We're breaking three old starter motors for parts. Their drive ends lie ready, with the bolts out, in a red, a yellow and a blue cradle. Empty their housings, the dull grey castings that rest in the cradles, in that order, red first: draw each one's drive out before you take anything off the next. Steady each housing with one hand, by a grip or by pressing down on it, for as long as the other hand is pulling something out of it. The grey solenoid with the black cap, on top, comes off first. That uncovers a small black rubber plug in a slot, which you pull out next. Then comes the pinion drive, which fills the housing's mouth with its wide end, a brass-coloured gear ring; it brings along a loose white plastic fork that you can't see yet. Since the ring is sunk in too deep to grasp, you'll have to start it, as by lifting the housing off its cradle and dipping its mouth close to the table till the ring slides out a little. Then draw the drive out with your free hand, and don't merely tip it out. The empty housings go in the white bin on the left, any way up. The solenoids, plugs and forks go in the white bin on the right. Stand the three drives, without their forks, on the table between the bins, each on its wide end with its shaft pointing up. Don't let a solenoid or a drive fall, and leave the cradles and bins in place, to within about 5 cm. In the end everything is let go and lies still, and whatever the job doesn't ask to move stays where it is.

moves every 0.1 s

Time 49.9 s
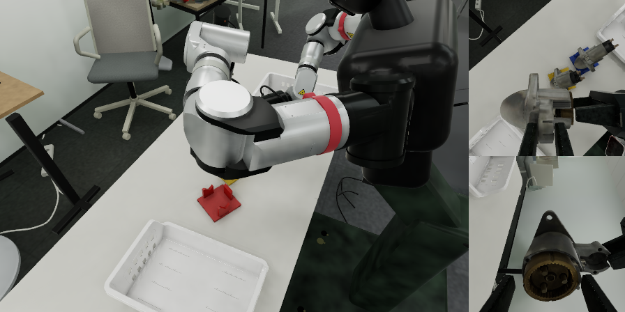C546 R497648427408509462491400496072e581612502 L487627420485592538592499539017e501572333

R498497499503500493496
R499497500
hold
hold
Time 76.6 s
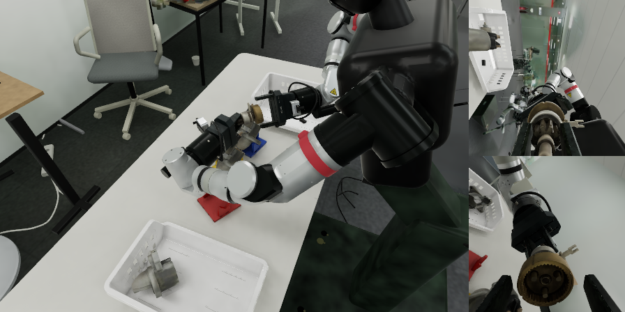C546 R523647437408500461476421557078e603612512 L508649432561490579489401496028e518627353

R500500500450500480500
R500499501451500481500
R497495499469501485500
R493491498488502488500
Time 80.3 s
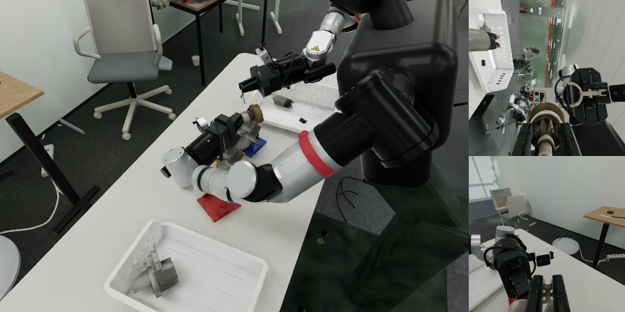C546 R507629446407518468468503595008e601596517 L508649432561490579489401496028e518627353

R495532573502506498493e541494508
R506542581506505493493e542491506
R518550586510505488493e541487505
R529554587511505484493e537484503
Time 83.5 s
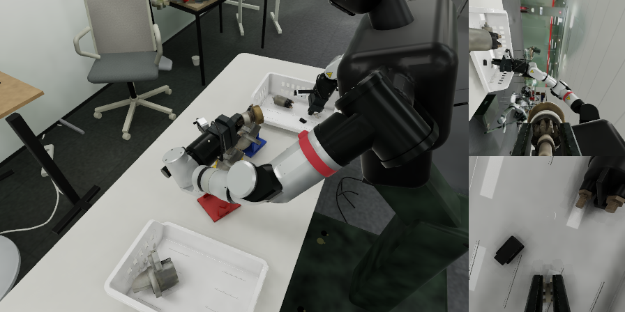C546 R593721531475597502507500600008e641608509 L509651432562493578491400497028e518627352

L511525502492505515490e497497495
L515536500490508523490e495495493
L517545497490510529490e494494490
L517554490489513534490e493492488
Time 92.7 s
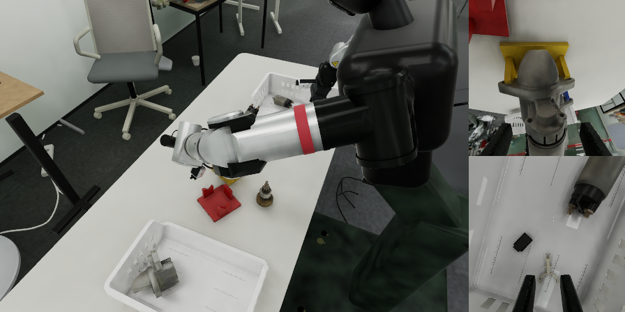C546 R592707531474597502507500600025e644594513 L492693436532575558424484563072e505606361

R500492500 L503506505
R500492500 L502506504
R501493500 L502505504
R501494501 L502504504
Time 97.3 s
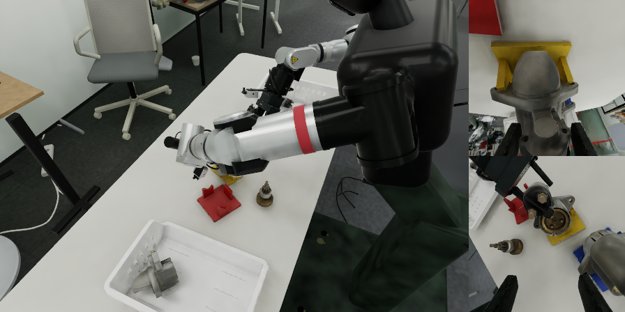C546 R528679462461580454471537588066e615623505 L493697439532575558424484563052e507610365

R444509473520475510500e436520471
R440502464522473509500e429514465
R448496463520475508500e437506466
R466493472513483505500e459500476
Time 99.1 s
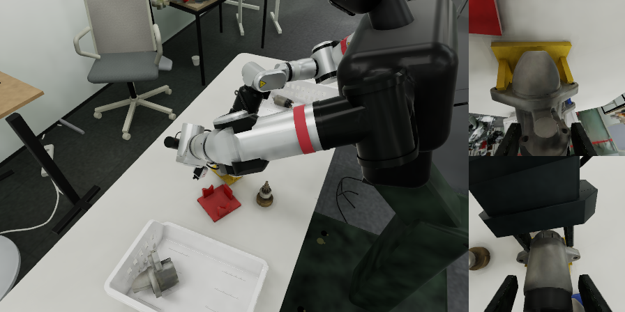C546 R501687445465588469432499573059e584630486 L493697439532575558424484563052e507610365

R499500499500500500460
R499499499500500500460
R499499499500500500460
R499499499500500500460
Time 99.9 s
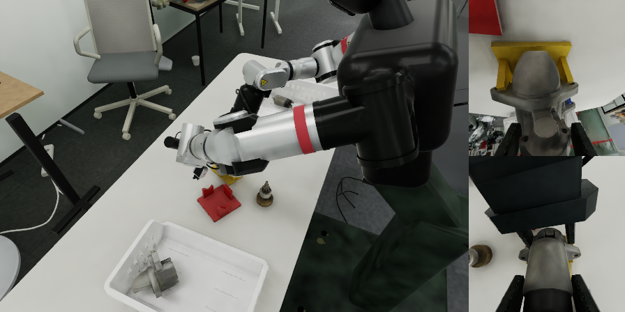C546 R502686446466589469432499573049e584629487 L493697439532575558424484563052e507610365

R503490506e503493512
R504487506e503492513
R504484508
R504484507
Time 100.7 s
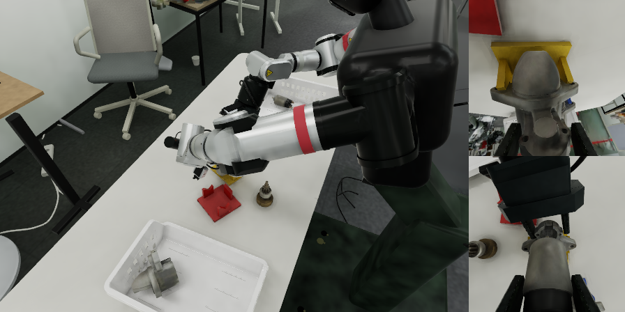C546 R505680449466589469432499573049e586626493 L494697439532575558424484563052e507610365

R499497501
R499497501
R499498500
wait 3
R502500501498501500490e503501501
R509501503494504498490e512505502
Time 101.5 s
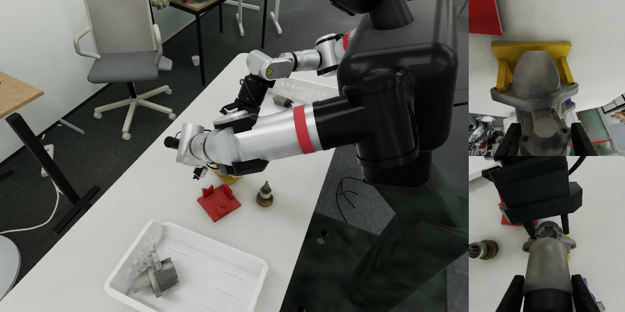C546 R506679449465588467433502574049e588627493 L494697439532575558424484563052e507610365

R518503508489508496490e523509503
R527504513485511495490e535512504
R534504520482515495490e546512505
R540502526480517495490e554510504
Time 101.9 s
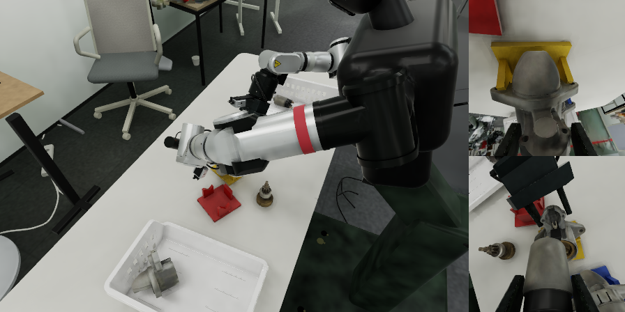C546 R516679455464581453447524582049e603631495 L494697439532575558424484563052e507610365

R545500532480519495490e560507502
R548497537482520495490e563502500
R551493539485520496490e563496498
R551490539487519497490e561491496
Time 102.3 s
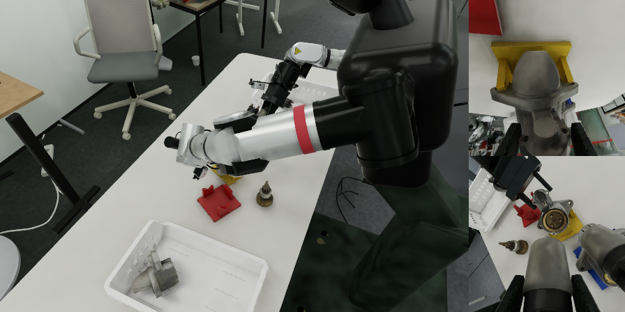C546 R532676468455571446469545584049e624632496 L494697439532575558424484563052e507610365

R549488536490517497490e556487495
R545488532493514497490e548484495
R538488526495511498490e539484495
R529490519497508499490e529486496
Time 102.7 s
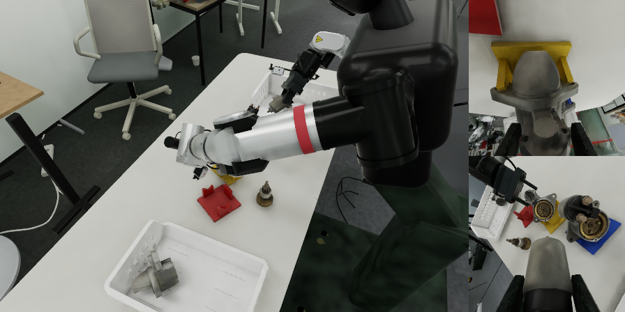C546 R550669483446566448489556582049e644626494 L494697439532575558424484563052e507610365

R518494510498505499490e518491497
R508498503e507496499
R502500500
hold
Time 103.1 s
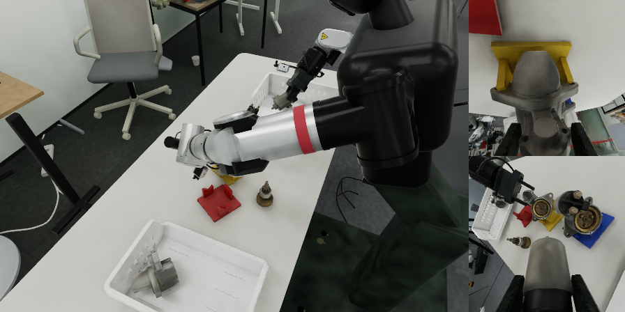C546 R553668484445566449492556582049e648624493 L494697439532575558424484563052e507610365

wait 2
R496504507501502502490e499503498
R486516528506509506490e496509492
R477531554513517509490e491518485
R477545571518522509490e485525478
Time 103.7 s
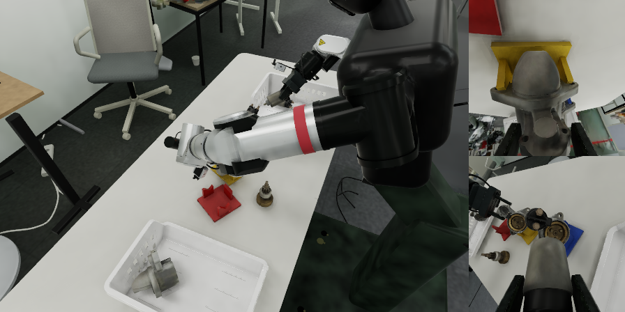C546 R547678501432566469501543590049e645628489 L494697439532575558424484563052e507610365

R486557576521523507490e480528473
R499565567522522503490e478528471
R509568551521519498490e477525470
R515565530518513494490e477521472
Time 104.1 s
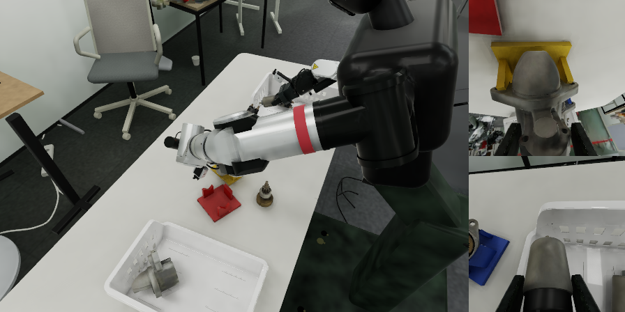C546 R548704527428568512527511596049e638638479 L494697439532575558424484563052e507610365

R513552513514508494490e481516477
R508532503508504496490e487509485
R501512499502502498490e494504494
R498501500
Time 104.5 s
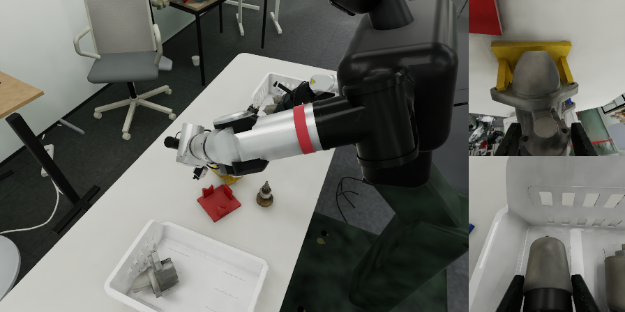C546 R551715529433570523533501594049e633642473 L494697439532575558424484563052e507610365

R497499500
R498499499
hold
hold
R499501499501499500516
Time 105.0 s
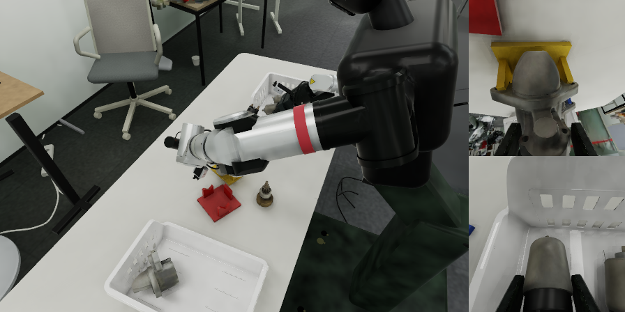C546 R550715529432570523532500595050e633642473 L494697439532575558424484563052e507610365

R500500500501499500516
R500501500500500500514
R502502499
R502502499
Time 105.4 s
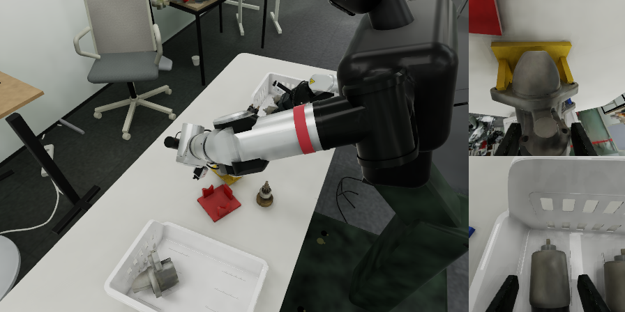C546 R550714529432569524532500595064e633642473 L494697439532575558424484563052e507610365

R502502499
R502502499
R503496499500500500484
R504489498500500500484
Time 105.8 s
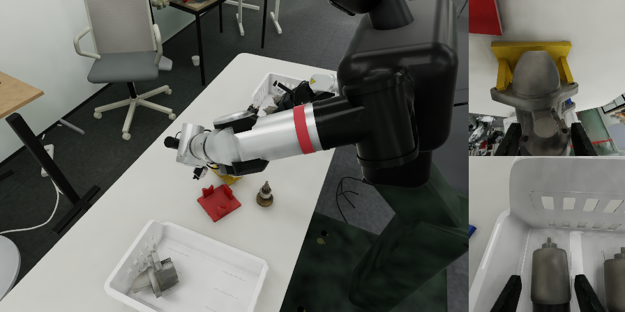C546 R551713529432569523532500595053e634642473 L494697439532575558424484563052e507610365

R505486499500500500491
R505486499
R505486499
R504487499
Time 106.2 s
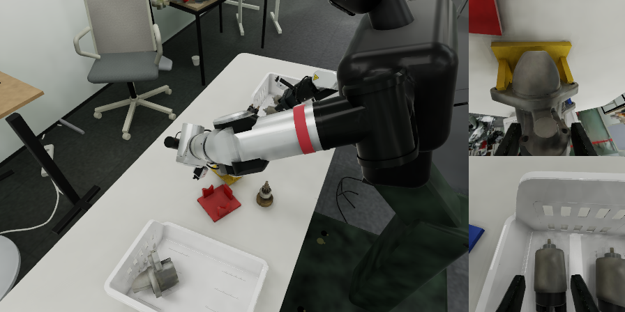C546 R552708528432570523532500595049e638641471 L494697439532575558424484563052e507610365

R503494499
R501498500
hold
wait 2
R477486493499495503500e494500507
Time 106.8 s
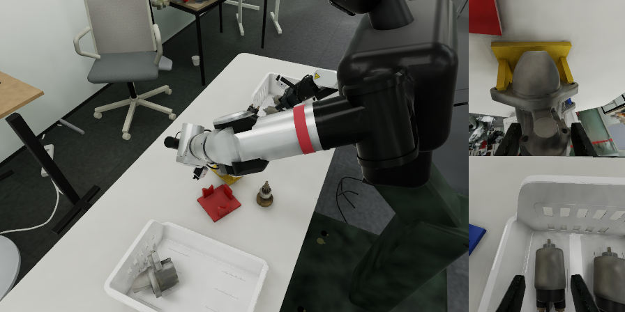C546 R552706528432570522531501595049e637641472 L494697439532575558424484563052e507610365

R426451471498482510500e480499523
R381409439498466517500e462495541
R419432456500476512500e472496530
R435429445502474510500e470491531
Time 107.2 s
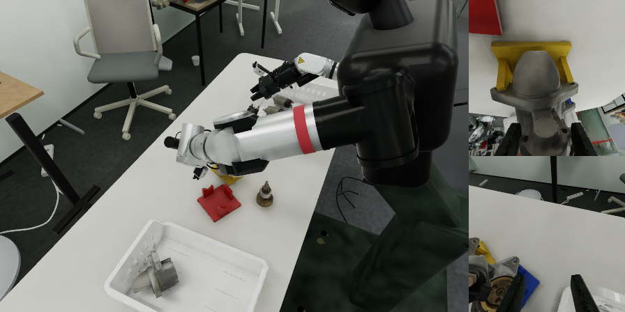C546 R521682511418558497501506600049e628640481 L494697439532575558424484563052e507610365

R443425423502467507500e466486535
R453428434503471508500e467486530
R484471474502488502500e486492514
R497495496
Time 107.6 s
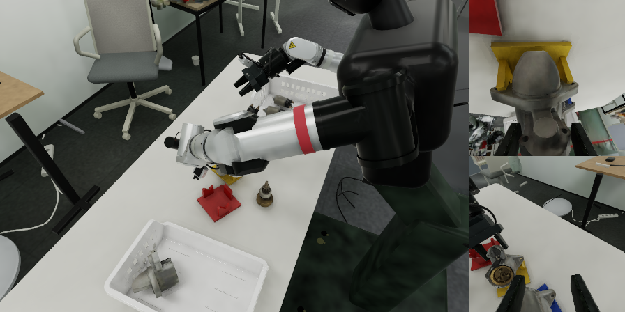C546 R506660488420552470468504595049e618636491 L494697439532575558424484563052e507610365

hold
hold
hold
R497511490502497498500e494503496
R491537463504490493500e479510485
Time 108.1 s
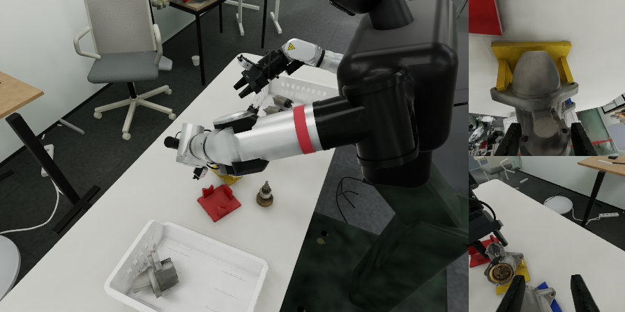C546 R506662487421554470466503594049e617636491 L494697439532575558424484563052e507610365

R485560428506481488500e462516471
R485565403508474487500e452515462
R490551402509472489500e454510462
R495530429506479493500e468505473
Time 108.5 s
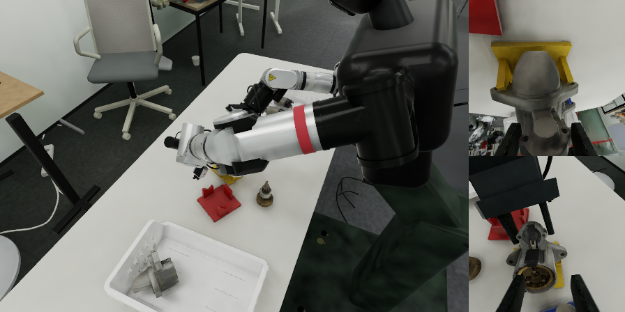C546 R503689451447572456435499576049e601641477 L494697439532575558424484563052e507610365

R496509468502491498500e485501488
R498501493
hold
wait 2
R496503497
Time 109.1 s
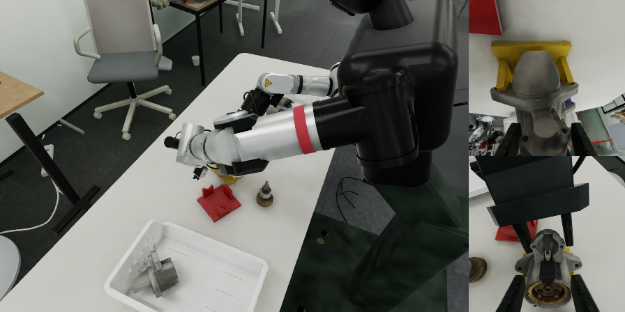C546 R502690447450573454432499573049e598641474 L494697439532575558424484563052e507610365

R493507494
R491509491
R493506493
R495505495500500500488e495496507
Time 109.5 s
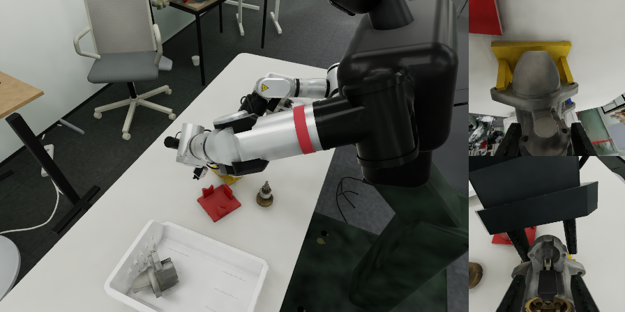C546 R499693444450573454432500573046e595641473 L494697439532575558424484563052e507610365

R496507497500501500488e496496509
R499506501501500500493
R499503500
R499501500500500500476
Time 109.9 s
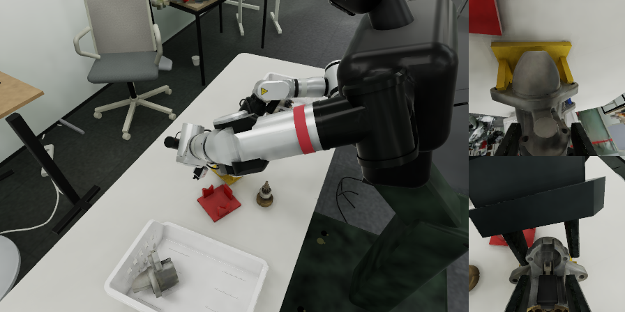C546 R499695443450573454432499573031e594640474 L494697439532575558424484563052e507610365

R499500500500500500476
R499499499500500500487
R500500500500500500494
R500500500500500500494
R500500500500500500494
R502496502500500500504
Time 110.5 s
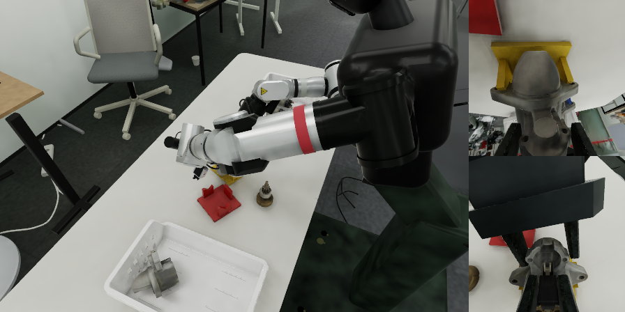C546 R498695443450573454432499573020e594640475 L494697439532575558424484563052e507610365

R504493504
R507490506500500500490
R508490507e509497514
R508489508e509496515
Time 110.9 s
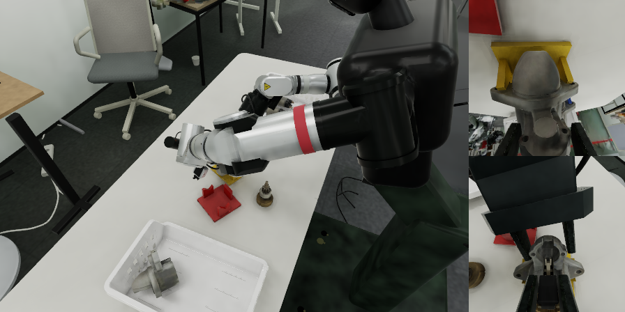C546 R501691445450573454432499573020e596640478 L494697439532575558424484563052e507610365

R508490509
R509490508
R506493506
R503497503
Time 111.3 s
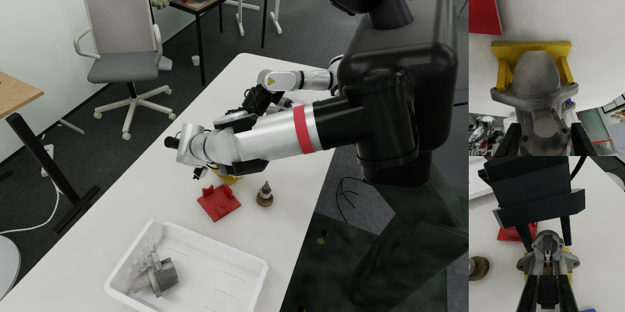C546 R503688447450573454432499573020e599639481 L494697439532575558424484563052e507610365

hold
hold
hold
R502495520501505499490e505498506
R506481565503516497490e516493521
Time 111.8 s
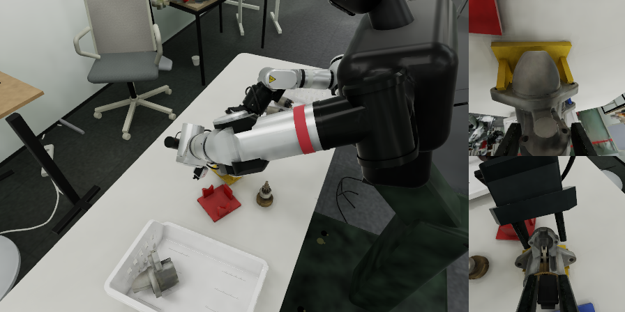C546 R504685454448574458437500577020e601638484 L494697439532575558424484563052e507610365

R515463614506527497490e528484536
R525446636509532499490e536477543
R531441620511529500490e535475538
R524455577509519501490e524481525
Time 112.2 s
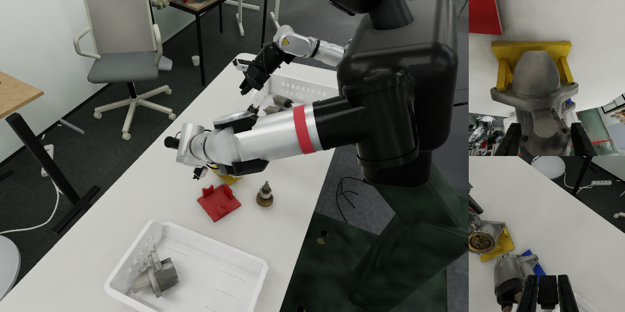C546 R512665500438578489472491596020e612631497 L494697439532575558424484563052e507610365

R511480531504508501490e511491510
R504497506
hold
hold
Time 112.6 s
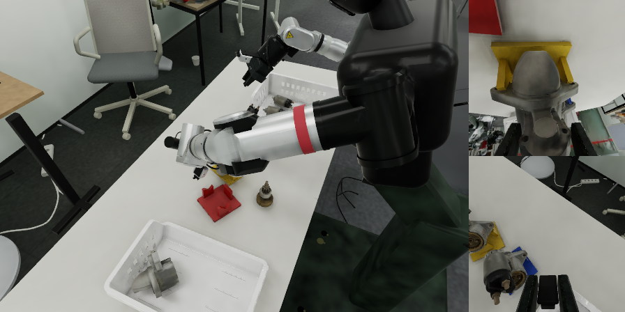C546 R513662505437578493476489597020e615629499 L494697439532575558424484563052e507610365

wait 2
R512519508498505495490e504503497
R545566523494518484490e517512485
R594617530490531470490e532521470
R573584514492521478490e524515477
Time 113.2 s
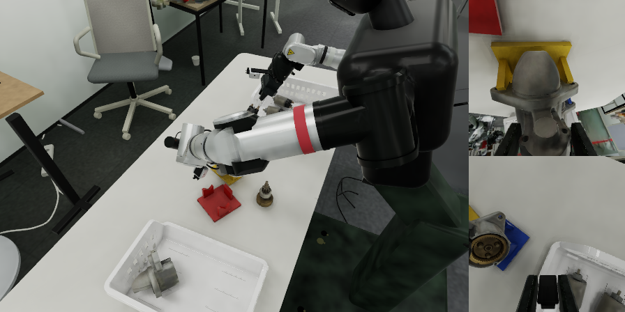C546 R531686514455589502499498600020e621633494 L494697439532575558424484563052e507610365

R591583502493522476490e527513474
R616589499494528471490e531513468
R591566491494518478490e524509476
R550531490496509489490e513504486
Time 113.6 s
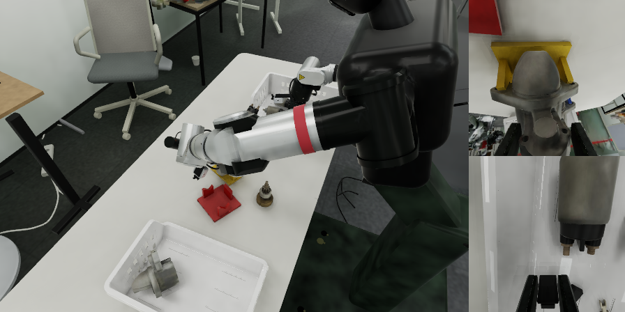C546 R570717515489599503529500596020e631637484 L494697439532575558424484563052e507610365

R521513497499504496490e505502494
R512508497499502497490
hold
R498500499
